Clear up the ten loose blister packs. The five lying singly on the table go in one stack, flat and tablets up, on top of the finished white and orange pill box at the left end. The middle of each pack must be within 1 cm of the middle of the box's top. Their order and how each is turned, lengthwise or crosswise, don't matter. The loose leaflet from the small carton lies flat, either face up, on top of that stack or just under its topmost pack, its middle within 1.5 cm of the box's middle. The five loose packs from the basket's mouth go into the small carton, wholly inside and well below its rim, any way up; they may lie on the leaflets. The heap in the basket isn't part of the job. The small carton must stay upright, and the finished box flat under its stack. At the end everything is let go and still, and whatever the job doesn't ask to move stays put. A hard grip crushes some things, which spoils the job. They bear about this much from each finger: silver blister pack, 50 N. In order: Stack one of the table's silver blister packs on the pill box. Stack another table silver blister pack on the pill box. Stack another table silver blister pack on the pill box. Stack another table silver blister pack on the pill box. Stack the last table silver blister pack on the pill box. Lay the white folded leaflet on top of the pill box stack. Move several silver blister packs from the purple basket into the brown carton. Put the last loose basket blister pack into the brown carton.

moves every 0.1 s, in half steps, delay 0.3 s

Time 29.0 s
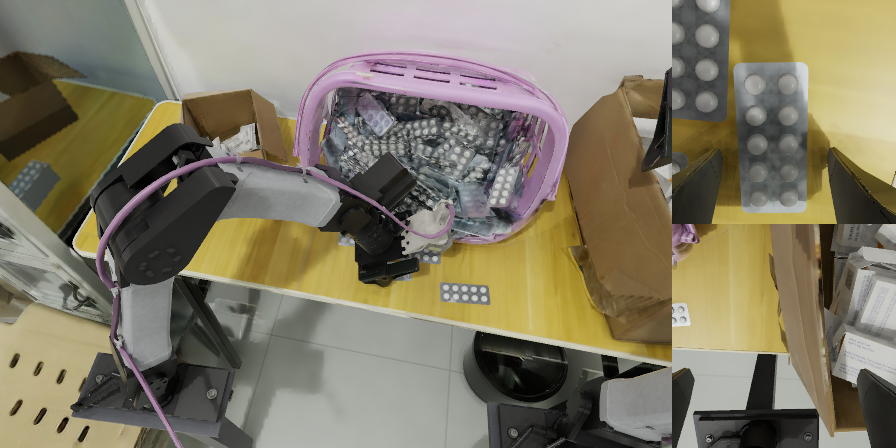C557 R605605337507588547599500485087 L523680340553585497497499400057

L498500500500500500484
L498500500500500500494
L498500500500500500494
L498500500500500500494
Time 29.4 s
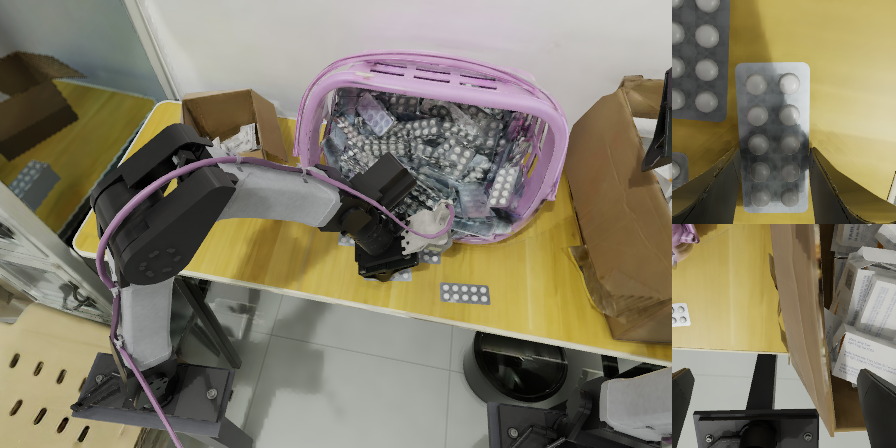C557 R605605337507588547599500485087 L523680340553585497496499400036

L498480500500500500504
L498458500
L478424504500492500500
L463392512504484497500
L452390526509474490500
L441406536510466488500
L419440536507460495500
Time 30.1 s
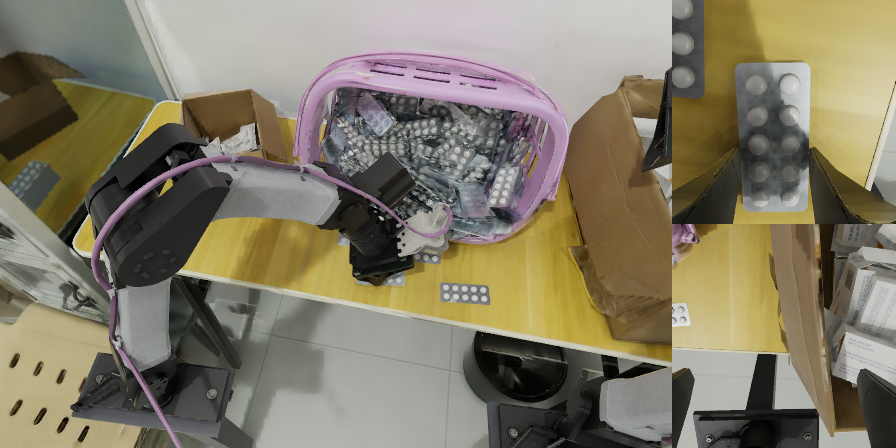C557 R605605337507588547599500485087 L519678337548587494496495400036

L431472522502468500500
L428476520500468502500
L422470519502466500500
L409464523504462499500
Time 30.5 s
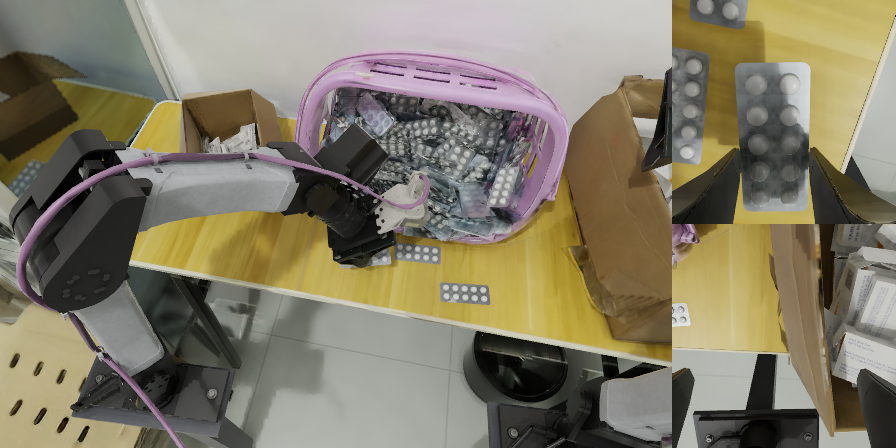C557 R605605337507588547599500485087 L511666340553585503508498400036

L433466521504470499500
L433468521504470499500
L424472519502468502500
L408470519502462502500
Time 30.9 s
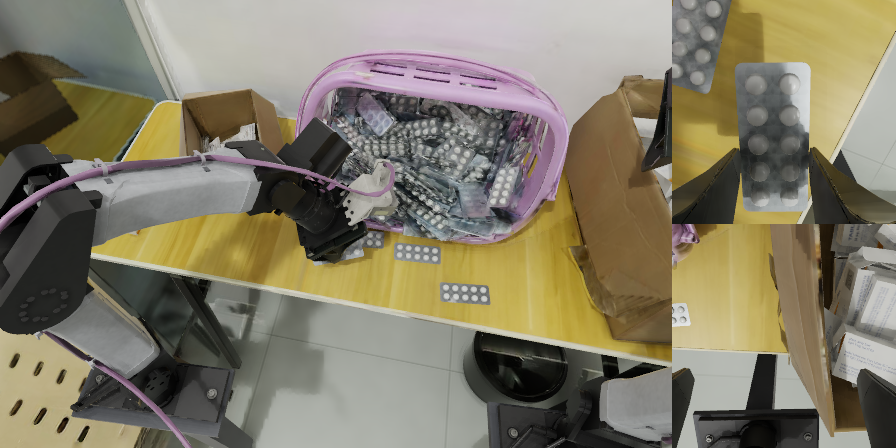C557 R605605337507588547599500485087 L498662342552585511523498403036

L434470519504470499500
L432472517504470499500
L421476515502468502500
L405472516502462502500
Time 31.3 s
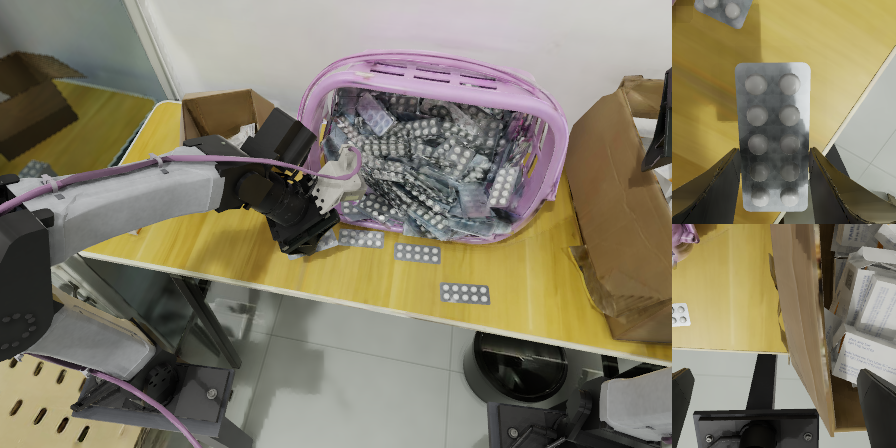C557 R605605337507588547599500485087 L487659344550585518536498407036

L432474515504470499500
L431474513504472499500
L423478511502470502500
L409474513502466502500
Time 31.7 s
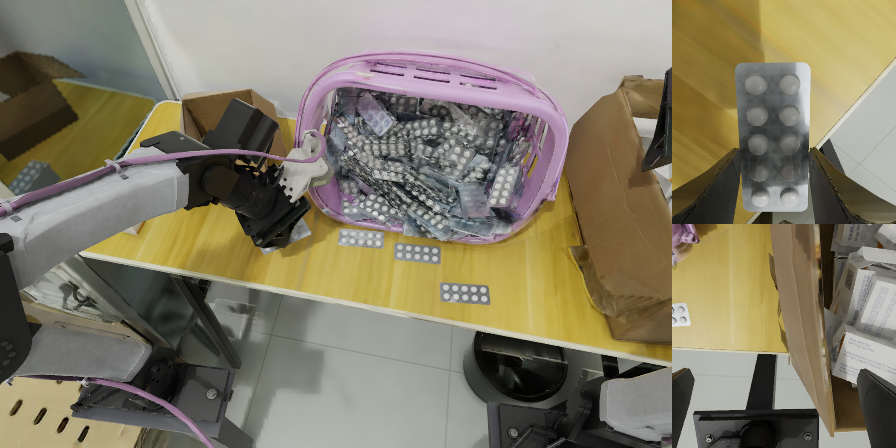C557 R605605337507588547599500485087 L475656346547585525549498413036

L435476511504474499500
L435478511504476499500
L427478510502474500500
L413474512502470500500
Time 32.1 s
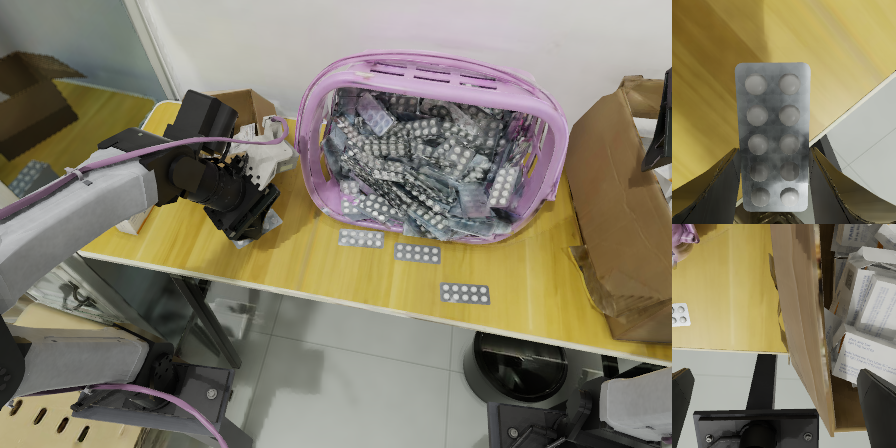C557 R605605337507588547599500485087 L464654348542585531562498422036

L439476510504480499500
L440472516506480499500
L433470521508478499500
L415464528508472501500
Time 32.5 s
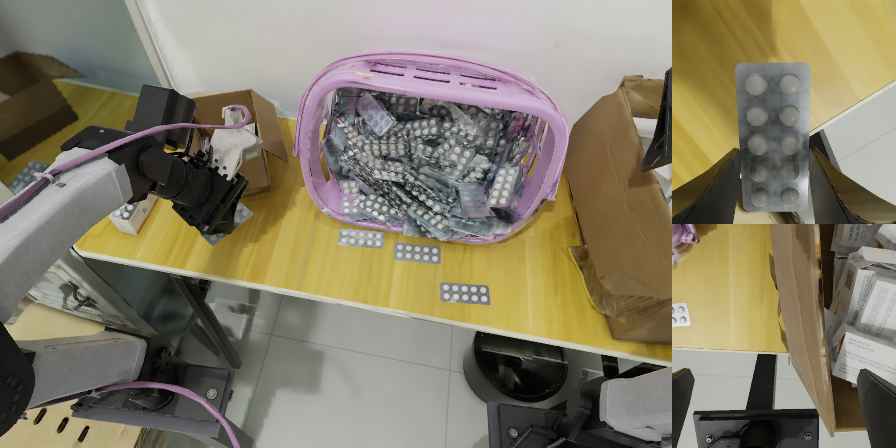C557 R605605337507588547599500485087 L452653349537586535573497432036

L441464526510482500500
L440466532510482500500
L433474533506478501500
L417476540506472501500
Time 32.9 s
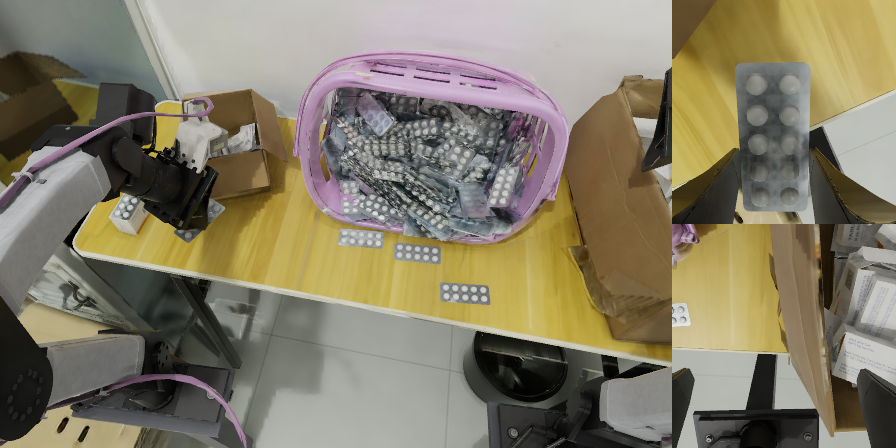C557 R605605337507588547599500485087 L442652350532586539581496442036

L440476530506480501500
L441478536508480501500
L433480546508478501500
L418484554509474503500
